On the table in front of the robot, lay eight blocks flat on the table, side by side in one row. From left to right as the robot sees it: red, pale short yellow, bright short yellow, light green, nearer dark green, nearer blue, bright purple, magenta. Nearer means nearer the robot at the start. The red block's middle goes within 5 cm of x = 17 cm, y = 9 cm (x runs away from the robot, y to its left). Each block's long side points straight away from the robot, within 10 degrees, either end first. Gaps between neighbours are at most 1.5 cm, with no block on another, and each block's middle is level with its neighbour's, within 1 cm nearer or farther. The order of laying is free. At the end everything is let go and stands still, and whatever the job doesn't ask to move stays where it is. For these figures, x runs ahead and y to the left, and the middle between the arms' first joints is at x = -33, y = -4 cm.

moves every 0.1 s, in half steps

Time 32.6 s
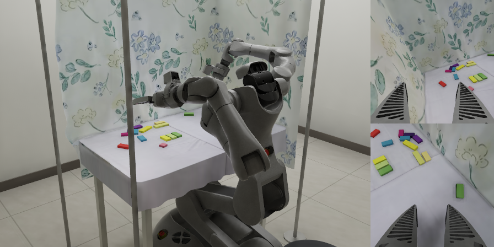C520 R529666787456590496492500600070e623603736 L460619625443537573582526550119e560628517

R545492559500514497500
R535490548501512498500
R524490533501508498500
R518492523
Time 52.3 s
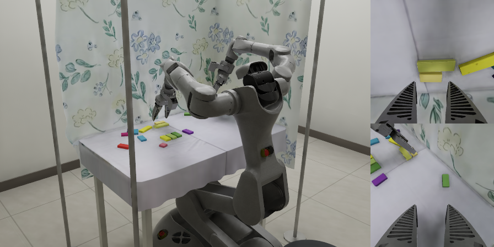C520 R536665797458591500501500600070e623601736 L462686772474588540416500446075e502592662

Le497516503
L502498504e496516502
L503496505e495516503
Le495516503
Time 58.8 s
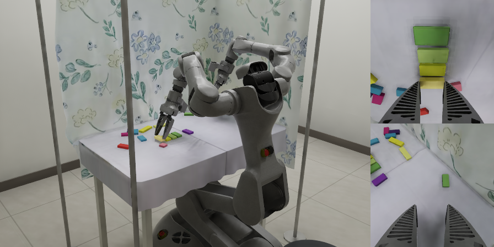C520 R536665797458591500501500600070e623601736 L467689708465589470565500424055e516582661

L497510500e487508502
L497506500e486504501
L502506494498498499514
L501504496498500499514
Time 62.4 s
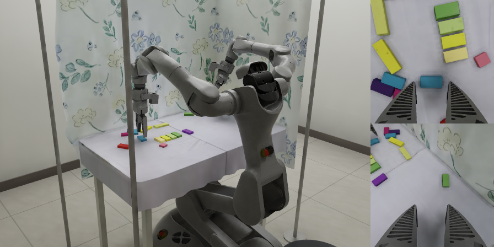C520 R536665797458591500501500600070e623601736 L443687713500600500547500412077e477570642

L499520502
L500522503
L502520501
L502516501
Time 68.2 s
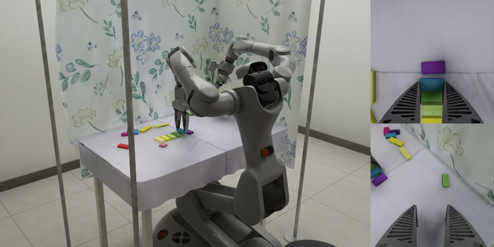C520 R536665797458591500501500600071e623601736 L495690732499600501564501423055e502573655

L503516497
L503510500e486510501
L504508498e486510501
L502508494498498499514
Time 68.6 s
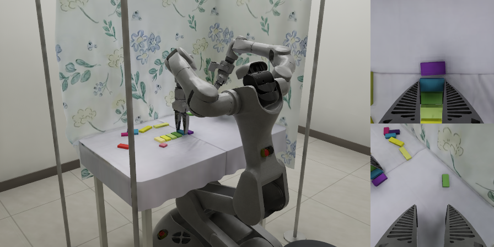C520 R536665797458591500501500600071e623601736 L495691732500600500564501423056e501574656

L501504498498498499514
L502500501500500500511
hold
hold
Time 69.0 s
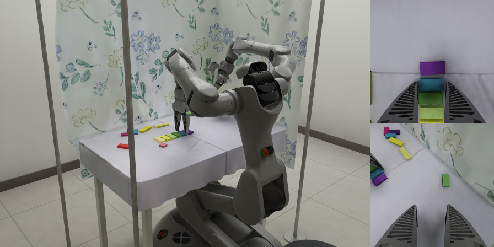C520 R536665797458591500501500600071e623601736 L495692731500600500564500424067e500574656

hold
hold
L502486501
L500474500
L498466499
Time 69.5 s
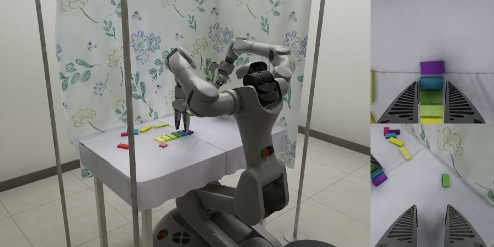C520 R536665797458591500501500600071e623601736 L495689731500600500564500423067e501573655

L497464497
L479468488500496500511
L463470479499492502511
L430478456496486502506
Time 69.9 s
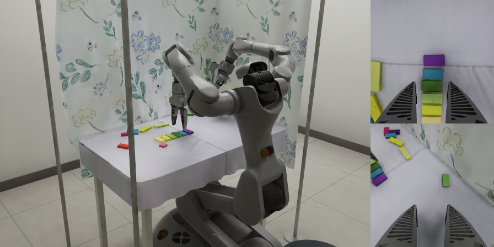C520 R536665797458591500501500600071e623601736 L489683728499600499567500426076e498569652

L405484438495482503500
L392490430495478506500e431482460
L392494430496478505500e431488460
L390502426493478502500
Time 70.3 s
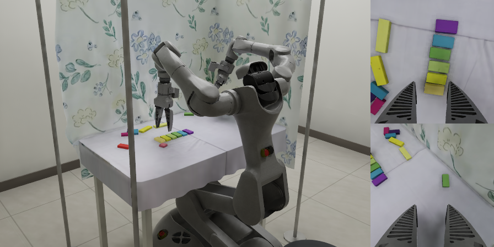C520 R536665797458591500501500600071e623601736 L468681714495600495577500436077e487565645

L389500427495478503500
L392500432495478503500
L391502431495478503500
L400504436495480503500
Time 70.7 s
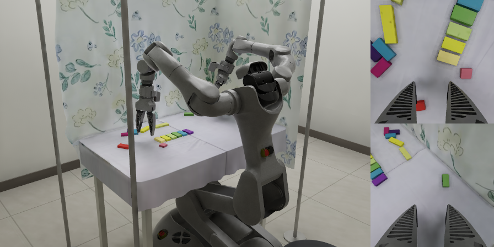C520 R536665797458591500501500600071e623601736 L446682700493599490586500448077e479565639

L406506441495482503500
L418508449496486502500
L429512453497488500500e469518487
L444516464497490500500
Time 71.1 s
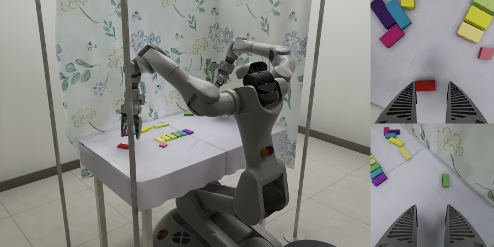C520 R536665797458591500501500600071e623601736 L429683690492599486590501457077e474567636

L456518468497490500500
L471516478497494500500
L479514485498496499500
L488512490
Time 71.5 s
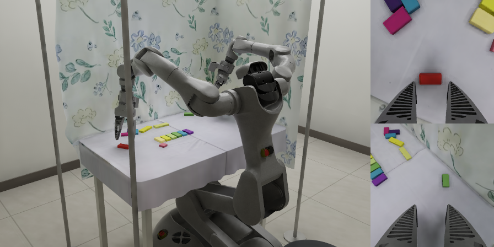C520 R536665797458591500501500600071e623601736 L424686686493599485592501461077e472569636

L492510494
L498506496e508502509
L497504497e509500511
L500496506
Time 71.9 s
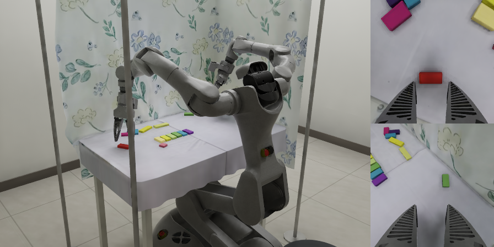C520 R536665797458591500501500600071e623601736 L423687685493599484592500461077e472570637

hold
hold
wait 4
L499508502
L499514504
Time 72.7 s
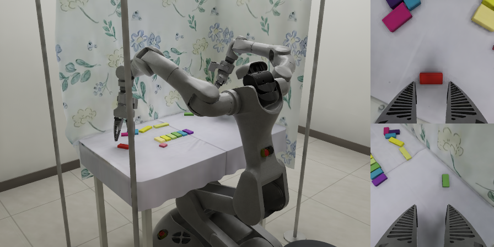C520 R536665797458591500501500600071e623601736 L423687685493599485592500461077e472570637

L499522504
L502526504
L503522503
L503516503
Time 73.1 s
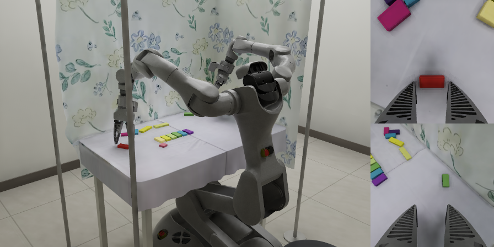C520 R536665797458591500501500600071e623601736 L423691686493598484592500461077e472572638

L503510503e507506511
L503508503e509504511
L497500503499500502463
L497498503500500500463
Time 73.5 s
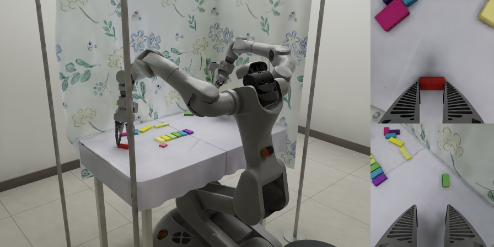C520 R536665797458591500501500600071e623601736 L423692686493598484592500461058e473572640

L500500500500500500482
L500502497500500500483
L498502499500500500483
L498500499500498500483
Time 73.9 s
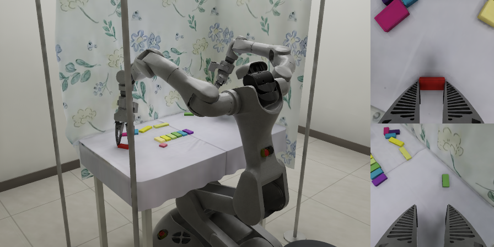C520 R536665797458591500501500600071e623601736 L423692686493598484592500460058e473572640

L500490500
L500480500
L500472500
L500470500
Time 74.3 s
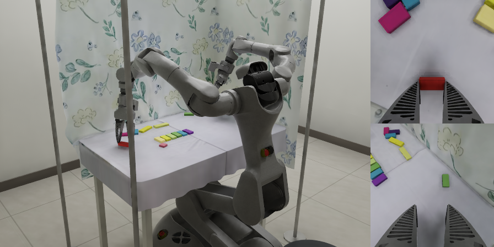C520 R536665797458591500501500600071e623601736 L424689686494599484592500461058e474570639

L524472509499510502490
L547476519499520502490
L578482535500532500490
L597486543500538500490
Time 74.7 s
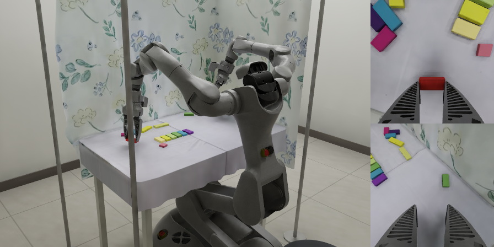C520 R536665797458591500501500600071e623601736 L435685691491598485585500447058e478565639

L602494544500538500490
L594502540500534500490
L578506532500528500490
L565506526500524500490
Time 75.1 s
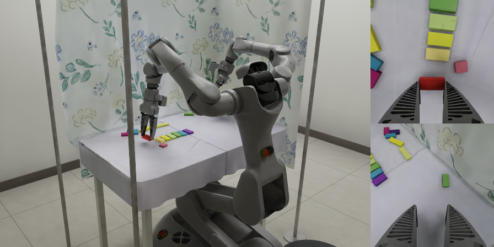C520 R536665797458591500501500600071e623601736 L453685698488598488571500429058e484561640

L547504519500518500490
L534504516500514500490
L518504510500508500490e497502500
L510502506e496502499
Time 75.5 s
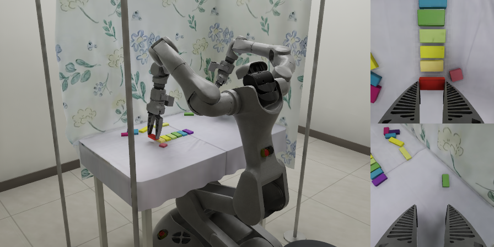C520 R536665797458591500501500600071e623601736 L458686701486598489564500423058e486561641

L504504498
hold
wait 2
L501506498
L500512500
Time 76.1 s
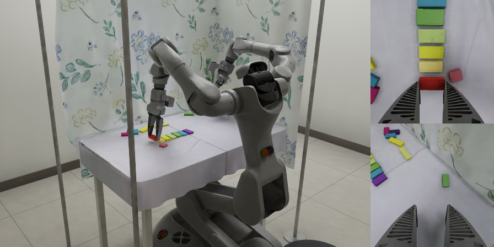C520 R536665797458591500501500600071e623601736 L459687701487598488564500424058e485561641

L499518502
L500522500
L500518500
L503514500
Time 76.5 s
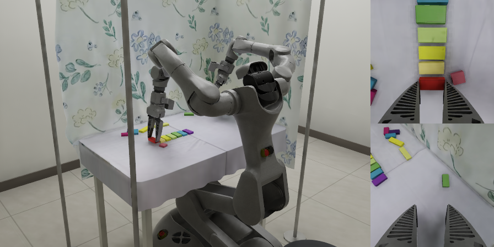C520 R536665797458591500501500600071e623601736 L458690701486598489564500423058e485563642

L503508500
L502506501
L500504500501500498514
L500502500503500500514
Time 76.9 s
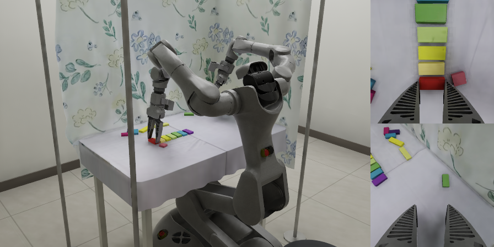C520 R536665797458591500501500600071e623601736 L458691701487598489564500424063e484564642

L503500500500500500512
hold
hold
hold
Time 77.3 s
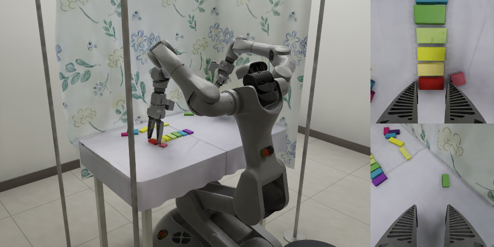C520 R536665797458591500501500600071e623601736 L459691701487598489564500424070e484563642

hold
L497490500
L497480500
L497474503
L496472505
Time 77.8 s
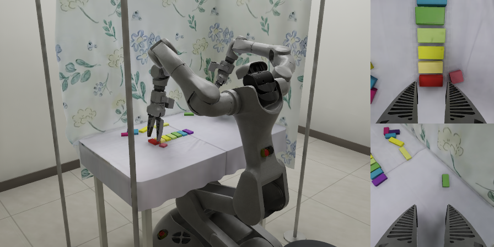C520 R536665797458591500501500600071e623601736 L459688701487598488565499424070e485563642

L477474515498508506474
L460478526494514510474
L432484547489526517489
L407494560483536523500
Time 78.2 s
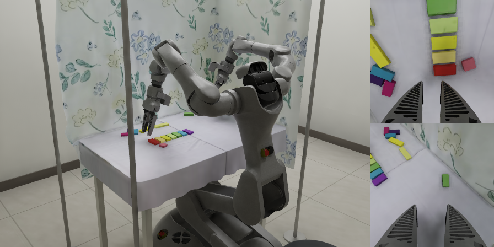C520 R536665797458591500501500600071e623601736 L446683708475596485554501416043e490566647

L405504566484538526500
L412510564485538527500
L421514556488534524500
L431516551490530521500
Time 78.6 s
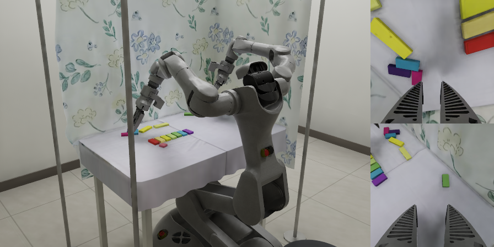C520 R536665797458591500501500600071e623601736 L429683719456588485534501406043e495579657

L444516539493524518500
L454516532496520515500
L468514523497514510500
L477512518496510507500
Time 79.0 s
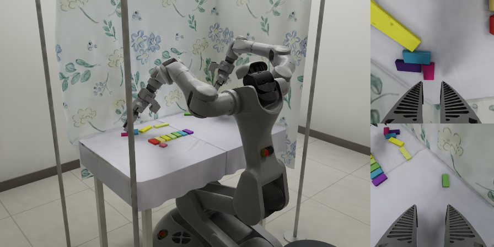C520 R536665797458591500501500600071e623601736 L418685726444582489520501402043e497588660

L488510511497506503500
L496510505
L497506500
hold
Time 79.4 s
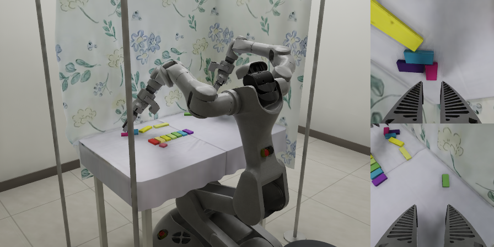C520 R536665797458591500501500600071e623601736 L417686727443581489519500402043e497591661

hold
hold
hold
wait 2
L500506500
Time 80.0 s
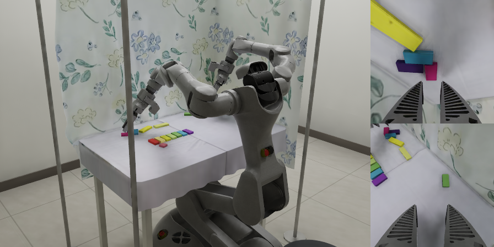C520 R536665797458591500501500600071e623601736 L417686727443581489518500402043e497591661

L500512500
L502520501
L500522503
L500518503
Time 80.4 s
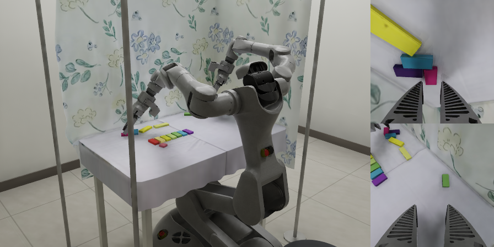C520 R536665797458591500501500600071e623601736 L417690727443581489518499402043e497593662

L499514502
L499508502
L499506502
L497502503502500501467
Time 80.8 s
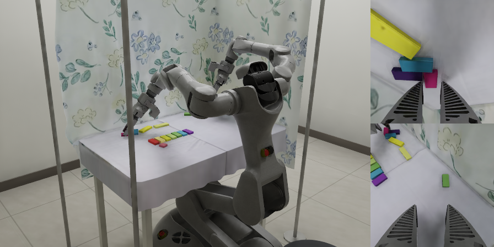C520 R536665797458591500501500600071e623601736 L417692727443581489518499402034e497595662

L497500503502500501467
L499500502502500501484
L500500500500500500485
L500500500500500500485
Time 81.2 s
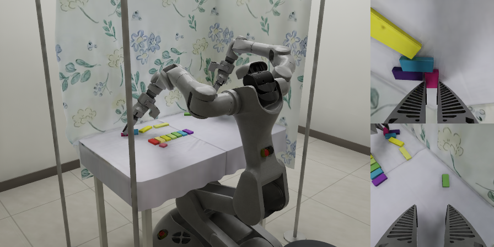C520 R536665797458591500501500600071e623601736 L417691727442581489518500402026e497594662

L500486500
L500474500
L502464501
L505464504
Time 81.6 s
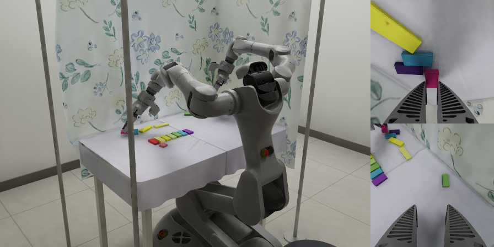C520 R536665797458591500501500600071e623601736 L417687727442581489518499402026e498591661

L525466508501506498490
L541468511501512498490
L578472519503526500490
L613476527503538500490
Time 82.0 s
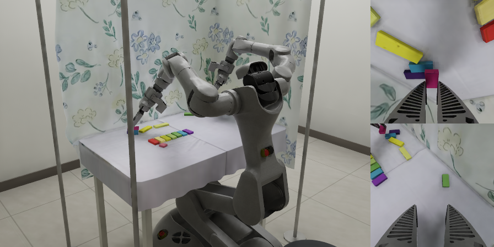C520 R536665797458591500501500600071e623601736 L429683730442581498503499400026e500579658

L634480527502544501490
L637484530502544501490
L639490528500544500490e517444470
L637490530502546501490e505456473
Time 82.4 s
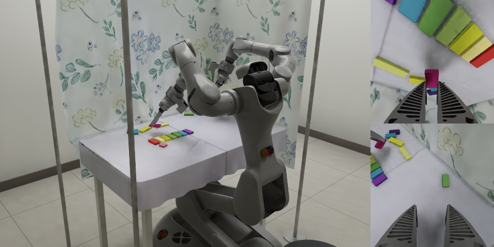C520 R536665797458591500501500600071e623601736 L459681737444581517471500404026e507565652

L634498524502544501490
L633498526500544500490
L629500527500542500490e508484491
L623504525500540500490e498494496
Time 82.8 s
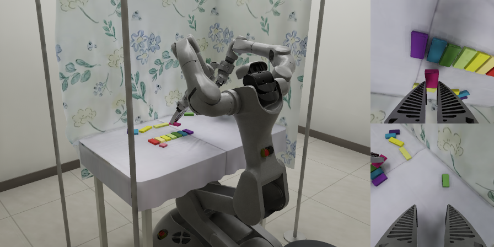C520 R536665797458591500501500600071e623601736 L486681743452581534442500418026e509560649

L604512517500534500490
L594512516500530500490
L581512513498524499490e495508506
L565510513500520500490e486512507
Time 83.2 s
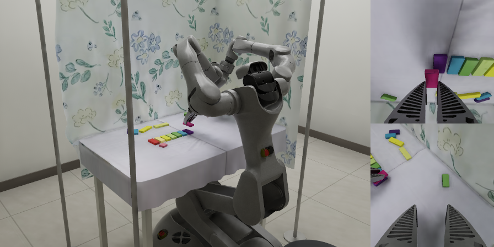C520 R536665797458591500501500600071e623601736 L503683747459581543427499431026e510561649

L543516502500514497490
L533512501500510497490
L520504504
L513504503e485512506
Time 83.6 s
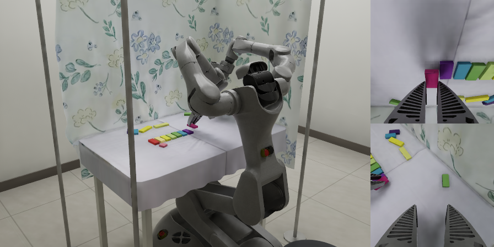C520 R536665797458591500501500600071e623601736 L508685747462581545423500436026e509562650

L509502502e483510504
L504502498
hold
L502498501
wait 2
L502498501
L502498501
L503498503
L504498501
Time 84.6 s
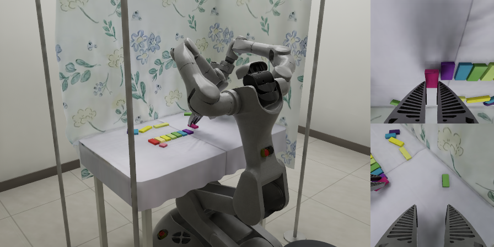C520 R536665797458591500501500600071e623601736 L509686747462581545423500436026e507563651

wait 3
L502504501
L501510498
L501518498
L500524497499502502490e485520511
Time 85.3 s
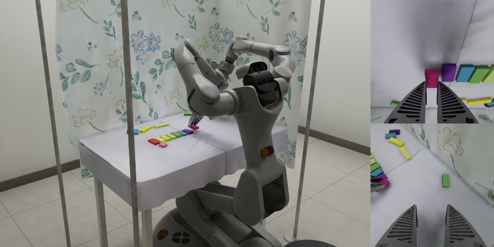C520 R536665797458591500501500600071e623601736 L509687747462581545423500436026e507564651

L501520498e481520510
L501518496
L500510497
L498506499
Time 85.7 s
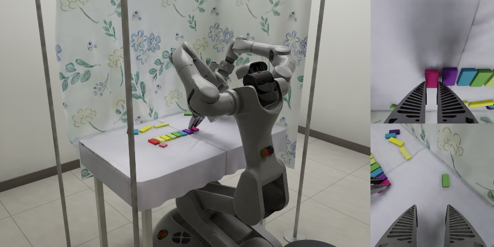C520 R536665797458591500501500600071e623601736 L509690747463581545423500437026e505567653

L497504500500500500514
L497504500500500500507
L497502500500500500505
hold
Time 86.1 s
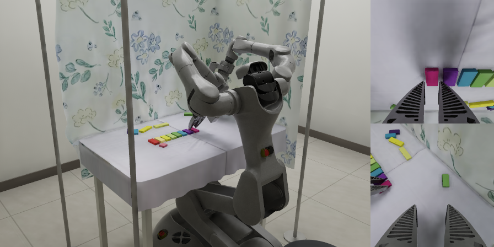C520 R536665797458591500501500600071e623601736 L510690747463581545423500437033e505567653

hold
hold
L496494499
L497486497
L498478499
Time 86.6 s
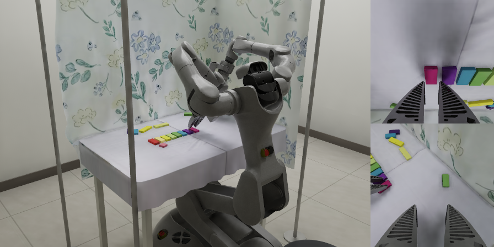C520 R536665797458591500501500600071e623601736 L509689747463581545423500437033e504566652

L500476497e486492491
L483466483500500500539e476478479
L469460471500500500539
L451448462500500500522
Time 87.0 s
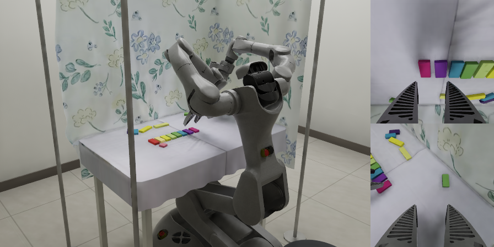C520 R536665797458591500501500600071e623601736 L505682743463581546423500437069e499561647

L441442453
L438446450
L442452454
L453460463
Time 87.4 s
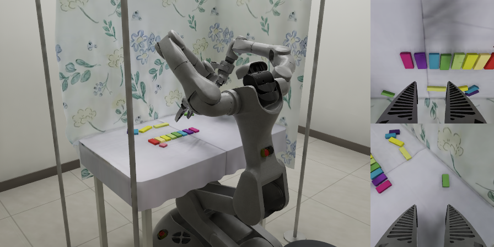C520 R536665797458591500501500600071e623601736 L494673734463581545423500437071e491553636

L460464469
L471474478
L480480486
L488488492
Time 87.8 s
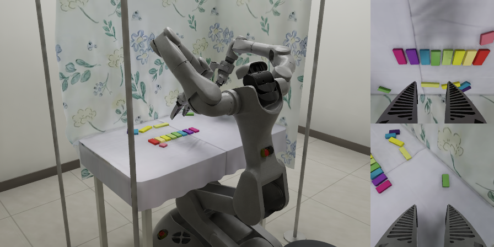C520 R536665797458591500501500600071e623601736 L489668730463581545423500436071e488550629

L493494496
hold
hold
hold
